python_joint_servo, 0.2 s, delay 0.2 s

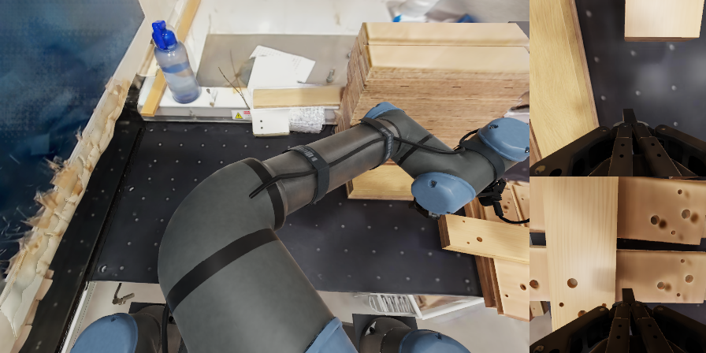R joints -136 -107 -102 -62 94 -131, 309 -786 120, 4 6 -100, 99 -10 3, 0. L joints -143 -130 -67 -70 90 42, 348 -387 121, 3 -4 -100, -99 11 -3, 0. Camera 78 4 742, 48 4 -87, 5 -100 -1
right.servo_j([-2.373, -1.866, -1.781, -1.086, 1.639, -2.285])
right.gripper.move(0.000)
left.servo_j([-2.499, -2.266, -1.170, -1.226, 1.571, 0.739])
left.gripper.move(0.000)

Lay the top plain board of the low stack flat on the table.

right.servo_j([-2.325, -1.850, -1.804, -1.070, 1.647, -2.248])
left.servo_j([-2.468, -2.231, -1.233, -1.186, 1.573, 0.753])
